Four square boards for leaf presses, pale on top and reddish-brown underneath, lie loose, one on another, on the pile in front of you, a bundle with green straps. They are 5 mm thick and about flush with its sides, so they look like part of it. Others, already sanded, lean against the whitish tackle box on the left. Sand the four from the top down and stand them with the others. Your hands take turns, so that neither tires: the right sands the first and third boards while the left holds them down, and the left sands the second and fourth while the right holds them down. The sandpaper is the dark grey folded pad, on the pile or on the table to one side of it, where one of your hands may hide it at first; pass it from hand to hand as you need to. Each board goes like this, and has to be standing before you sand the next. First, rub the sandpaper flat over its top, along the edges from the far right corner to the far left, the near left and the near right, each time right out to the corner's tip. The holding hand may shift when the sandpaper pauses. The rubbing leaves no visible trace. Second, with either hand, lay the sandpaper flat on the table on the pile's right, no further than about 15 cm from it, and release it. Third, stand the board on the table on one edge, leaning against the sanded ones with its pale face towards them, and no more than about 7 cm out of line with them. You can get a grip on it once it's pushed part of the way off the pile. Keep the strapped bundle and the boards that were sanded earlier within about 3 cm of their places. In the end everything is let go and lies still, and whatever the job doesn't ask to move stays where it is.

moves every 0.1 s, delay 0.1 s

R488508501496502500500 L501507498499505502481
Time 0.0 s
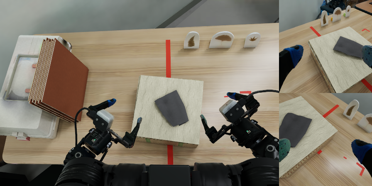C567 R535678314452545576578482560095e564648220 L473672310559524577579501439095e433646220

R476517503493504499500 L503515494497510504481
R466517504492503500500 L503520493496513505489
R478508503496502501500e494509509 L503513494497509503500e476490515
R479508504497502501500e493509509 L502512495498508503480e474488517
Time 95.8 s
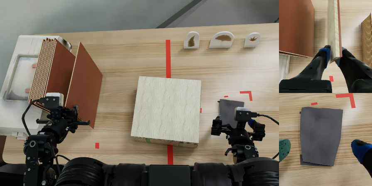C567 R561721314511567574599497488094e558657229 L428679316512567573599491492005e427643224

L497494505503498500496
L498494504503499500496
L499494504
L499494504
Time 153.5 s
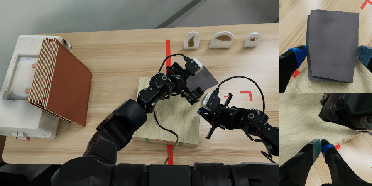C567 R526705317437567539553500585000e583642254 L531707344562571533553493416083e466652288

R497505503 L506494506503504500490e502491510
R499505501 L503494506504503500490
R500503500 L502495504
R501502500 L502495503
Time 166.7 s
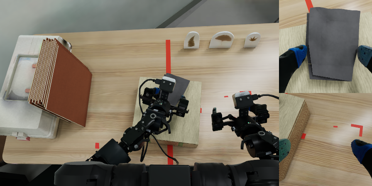C567 R552697318487567573598500518094e589630246 L506703337524567571595498469083e454664263

L498508517499485498490
L497515511500491500490
L498517504500495501490
L500513500
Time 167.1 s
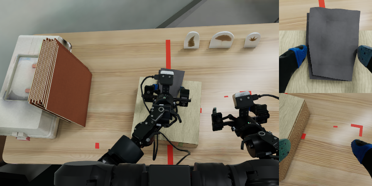C567 R552697318487567573598500518094e589631246 L505708342514567573599497484083e461665264

L501506500499500500514
L500503499499500500512
L500502499499500500510
hold
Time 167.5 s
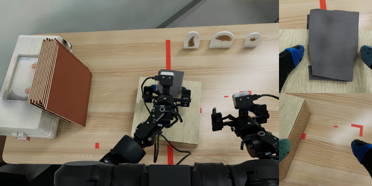C567 R552697318487567573598500518094e589631246 L505709343514566574599497484093e463665264

hold
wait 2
L500487499
L500471499
L501472502
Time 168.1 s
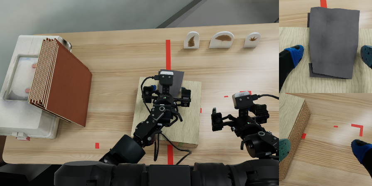C567 R552697318487567573598500518094e589631246 L505706342513569571599497485094e461664264

L498479499507505503500
L490486494509510507500
L486491490511513509493
L487494488512514510493e478500479
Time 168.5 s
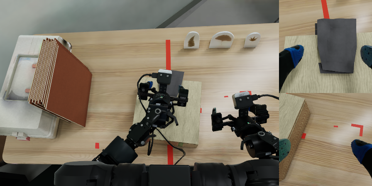C567 R552697318487567573598500518094e589631246 L500700341515562577597506476092e454664262

L488496487512515510492e479499478
L487497487512514509495
L483496489513514510493
L486497488512515510495
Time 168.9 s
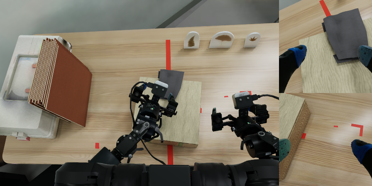C567 R552697318487567573598500518094e588632246 L494700336522552583588526460082e445663255

R486501506500502499500 L490497488510513508493
R473503513500504499500 L493497490509511507495
R464501518501504501500e476540505 L495497490508511507500
R466500518501504501500e473538507 L494498490508511507500
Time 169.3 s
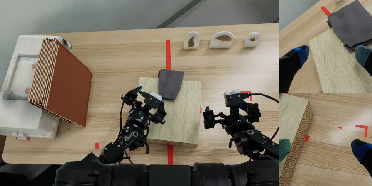C567 R543699321490568573599499515094e584640248 L488700332529544585578541452075e436660252

R469501519501506501500 L493497490508511506500
R470502519501506500500 L493498490507511506500
R467503517500504499500 L493499490507511507492
R467503517500504499500e463526513 L493499490508511507492
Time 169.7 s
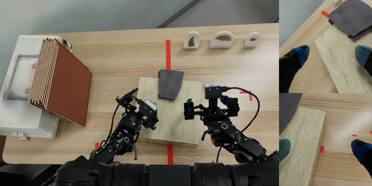C567 R530699328496567574600499507094e571653252 L484699330537538585566553447072e430656251

R468503517501504500500e457526507 L493500489508510507495
R469504516500505500500 L492501489507510507495
R470506516499505499500 L492500489507510507495
R470503518500505500500 L491500490507510507500
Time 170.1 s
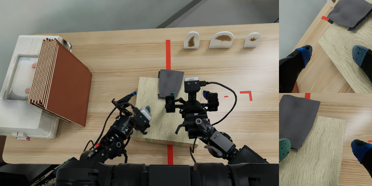C567 R517701334500567574600498502094e555661256 L480699326545533583553565446064e425652250

R471503518500506500500 L492500489508510507495
R470504518500506499500e451504509 L491500489508510507500
R469504517499505499500 L492501489507510507500
R483503510 L489500489509512508495
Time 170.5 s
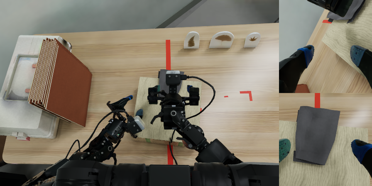C567 R504702341506567574600497495094e539664260 L476699323552529580540575447060e421649250

R497501505 L488500487510514510500
R504500503e494500495 L484502485510514511493
R503499503e493501494 L486501485511515510500
L486502485511515511494
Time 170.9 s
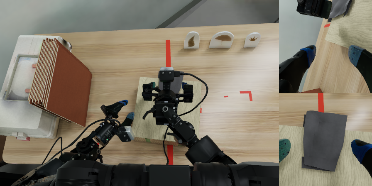C567 R503701343507567574600497494094e534664261 L469699319563524574519587455051e418645250

R501502499 L486502486510514511500e497496496
L488505488510514510494e501501496
L489508491511514510500
L496515493511513510500
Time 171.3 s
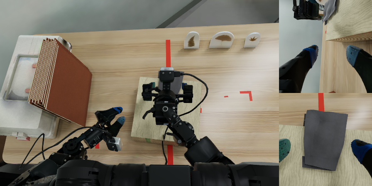C567 R503702342507567574600497493094e533664261 L463701314573525564497594466045e418645250

L500516497510512508500
L503515496506510505500
Re495500495 L502513497505507505500e512513501
Re494500495 L503511497504506504500e513513499
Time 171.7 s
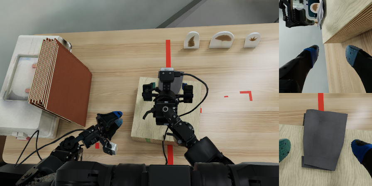C567 R503702343507567574600496494094e533664260 L463707313578526557483596479044e421649252

L503508499503504502500
L502507498503505503500
L503506499504505503500
L504507499504505502500
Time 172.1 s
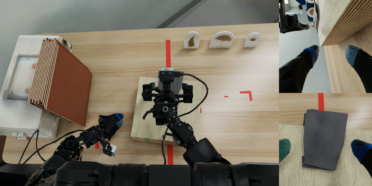C567 R503702342507567574600497494094e531664259 L462710314579526555479596484044e425652253

L505508497502505502500e515513499
L502503501
L501501499
L503501497
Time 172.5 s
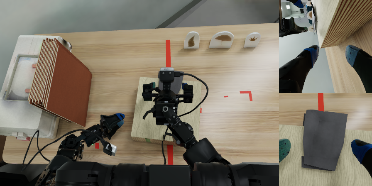C567 R503702342507567574600497493094e531664259 L463712314580526553477596487044e429655253

L503501497
L503500497
L504500497
L503500498
L502499499
hold
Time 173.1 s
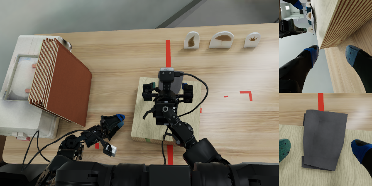C567 R503702342507567574600496493094e531664259 L463712313581527552477596487044e429655253

hold
hold
hold
R501512498
R502524496
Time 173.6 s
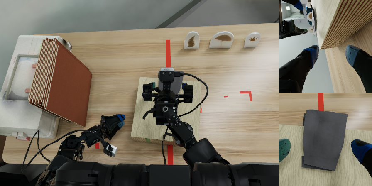C567 R503703343507565575600496494094e531664259 L464712313581527552477596487044e429655253

R502524494
R501516496
R499509500
R500509500
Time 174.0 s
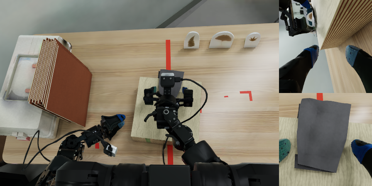C567 R504710342507566575600496494094e530664258 L464712313581527552477596487044e429655253

R501506500
R501506498
R501505498498500501460
R501505498498500501460
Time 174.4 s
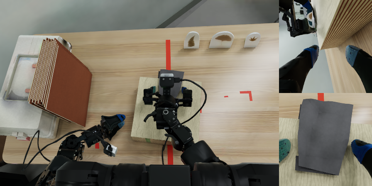C567 R503710342506565576600497495082e530664258 L464712313581527552477596487044e429655253

R503504498498501500469
R503504498498501500469
R503504498499501499469
R516493493499500499490
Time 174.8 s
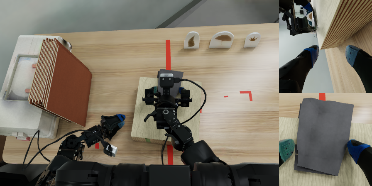C567 R503710342506565575600498494082e532664257 L464712313581527552477596487044e429655253

R530482487499499499490
R535482485501498500490
R528485487503497501490
R528488489503497501490
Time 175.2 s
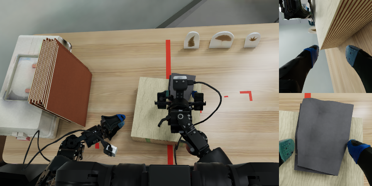C567 R515708336507568573600496495082e540665252 L464712313581527552477596487044e429655253

R519490493503498501490
R519489493503498501490e511497482
R522489491503497502490e513495478
R533490488503498501490
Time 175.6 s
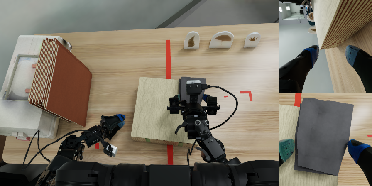C567 R527707330504569572600497498082e549664244 L464712313581527552477596487044e429655253

R521490493503498500490
R519491494503498500490
R522493492503497502490
R533496489503497500490
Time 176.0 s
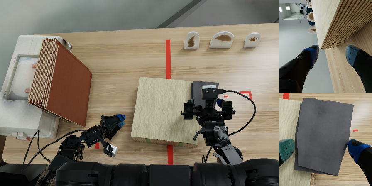C567 R536706326502569572600497500082e555661238 L464712313581527552477596487044e429655253

R518494494503498500490
R514503495503498500490
R514512495504497501490
R525521490
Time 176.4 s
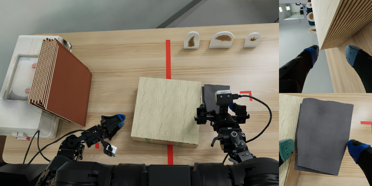C567 R547709322500567574600497503082e561657233 L464712313581527552477596487044e429655253

R514513493
R512513495501499500490
R513518495502497501490
R521525492
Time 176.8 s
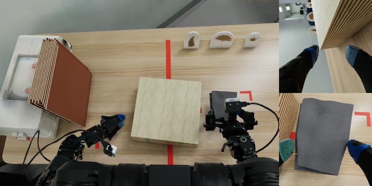C567 R554717319499568574600497504082e562656232 L464712313581527552477596487044e429655253

R514517495
R508518498
R506521502503498501490
R502519502
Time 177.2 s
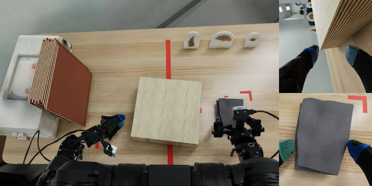C567 R561726316500568573600496504082e563656234 L464712313581527552477596487044e429655253

R495512502
R492504505502498501514
R493502502501498501514
R493502499500498501511
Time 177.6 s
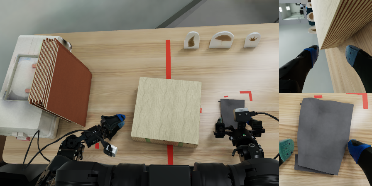C567 R562729317500566575600496504093e562658236 L464712313581527552477596487044e429655253

R492502499
R492502499
R492502499
R492502499
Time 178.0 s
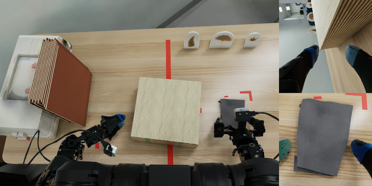C567 R562729317499566575600497504094e563657235 L464712313581527552477596487044e429655253

R494479498
R496456498
R490443504503499501491
R482442511505498502491e504490483
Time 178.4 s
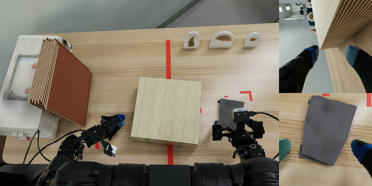C567 R559719314498570571600497507090e564654231 L464712313581527552477596487044e429655253

R470453508504497505482e497496488
R470460507504497505487
R467475507504497505474
R467487506504497505480
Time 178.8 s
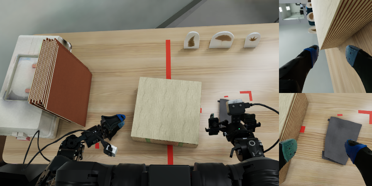C567 R546706315490569572599503511064e564653227 L464712313581527552477596487044e429655253

R469493505503497505489
R477492508504498503479
R482493508504499503480
R486494507503499503490
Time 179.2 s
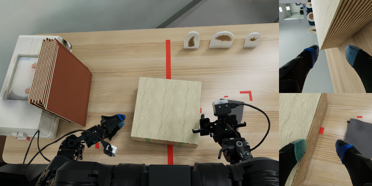C567 R535707315483569570598509515035e561655228 L464712313581527552477596487044e429655253

R490494507503499502500
R492494507503500501500
R494495507503500501500
R494495507503500501500
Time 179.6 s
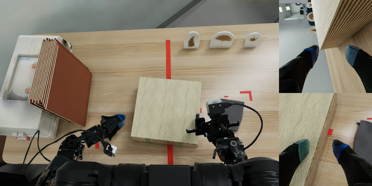C567 R531707315480568570598511517035e559656228 L464712313581527552477596487044e429655253

R495495507503500501500
R494494506503500502500
R497494506503501501500
R500494507504501500500
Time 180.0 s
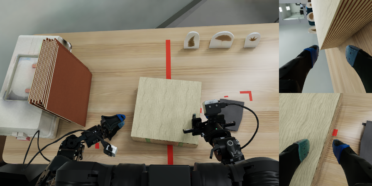C567 R528708315478568570598512518035e558657229 L464712313581527552477596487044e429655253

R502494507504501500500
R503494507503501500500
R502493507503501500500
R502493507503501500500
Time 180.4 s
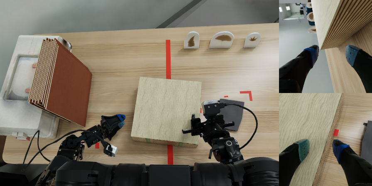C567 R528708315479568570598512518035e558657229 L464712313581527552477596487044e429655253

R502495505
R502496503
R501497502
R501498502
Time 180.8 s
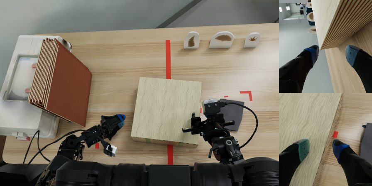C567 R528707316479567571598512518035e558657229 L464712313581527552477596487044e429655253

hold
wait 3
R501507500
R503515500
R502518498
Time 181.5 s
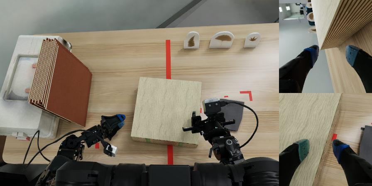C567 R529708317480566573598511518035e558657230 L464712313581527552477596487044e429655253

R499515497
R486508500
R475504501
R469503500
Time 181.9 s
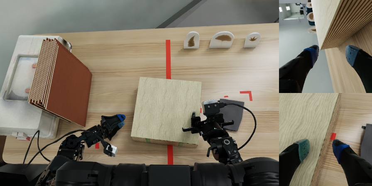C567 R527711318480565573598511517035e556658231 L464712313581527552477596487044e429655253

R471504500
R470504499
R473504499
R478504498
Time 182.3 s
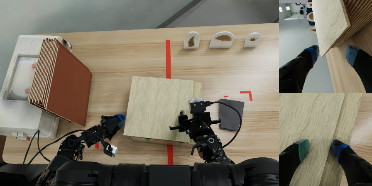C567 R517711320481565573598511516035e550661233 L464712313581527552477596487044e429655253

R489492497
R498481495
R499484498
R499496497
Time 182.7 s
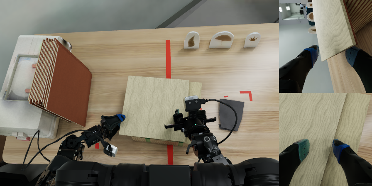C567 R514705320479565573598512518035e549661234 L464712313581527552477596487044e429655253

R499503496
R499503496
R499503496
R499503496
R500502497
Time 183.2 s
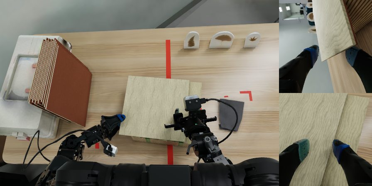C567 R514706319479566572598512517035e550661233 L464712313581527552477596487044e429655253

R500502498
hold
hold
hold
R512492497501500499515 L504500501
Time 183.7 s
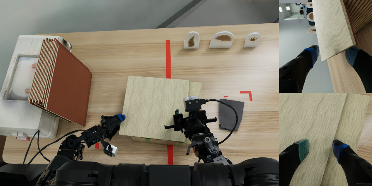C567 R514706319479566572598512517035e551660232 L464712313581527552477596487044e429655253

R525485493501501498515 L508500502
R527484494501501498508 L509500502
R525484495501501498516 L507500500
R528482494501501498515 L503501499
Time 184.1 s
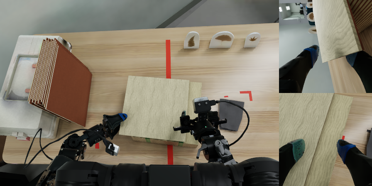C567 R524701316482567572598508517056e556657229 L466712314581527552477596487044e429655253

R526484494501501498508 Le507505496
R526484494501501497517 L501501499500500500460e508505496
R528483493500501497516 L499499501501499499460
R526484495501501498508 L499500500500500500470
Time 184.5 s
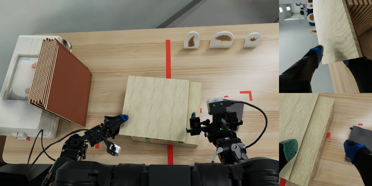C567 R535695313486567573599504515078e563652224 L466712313581526552477596487010e431656252

R526483494501501498516 L499500500500500500490
R528482493501501497516 L500500500500500500492
R525483495501501497509 L500500500500500500492
R512491497 L500500500500500500492e506504497
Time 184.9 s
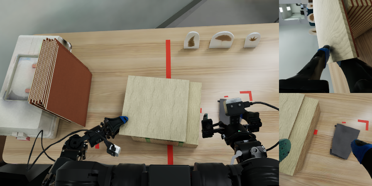C567 R546689310490567573599500514094e568646221 L466712313581526552477596487008e431657251

R503496500 Le506504497
R499499500 L500486500504499493492
R500498501 L500471500509500486492
L499467501507498485493
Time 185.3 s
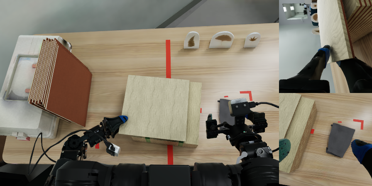C567 R547689310490567573599500514094e569645220 L467706313584515552486599493005e432657250

L499470501503495487495
L500471501497492487500
L499472502493490488500
L498473502491488489496
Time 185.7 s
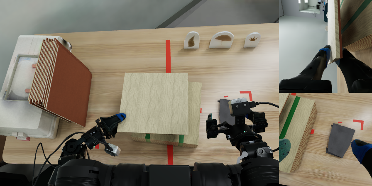C567 R547688310490567573599500514094e569645220 L466697313579505561505599485005e432656243

L498473500491489490496e503494470
L496475501491489489496e505494473
L493476502492488489496
L491478502492488490496
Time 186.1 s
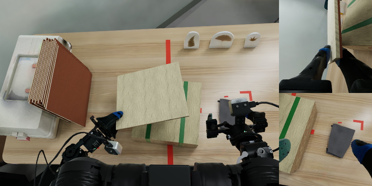C567 R547688310490567573599500514094e569645220 L465691313570507571521594471005e431653234

L489479501492489490496
L486481501491489490496
L484482501491489490496
L483482501492489490496
